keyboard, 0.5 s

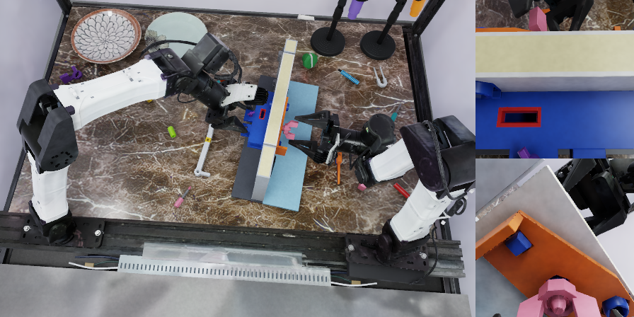R 159 784 403, -98 1 22, 12 -82 56, 63. L 33 762 423, 69 71 -15, -21 0 -98, 59. Camera 926, 2 92 39, 100 -2 0

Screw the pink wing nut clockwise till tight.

R> s1 x28 L> x12
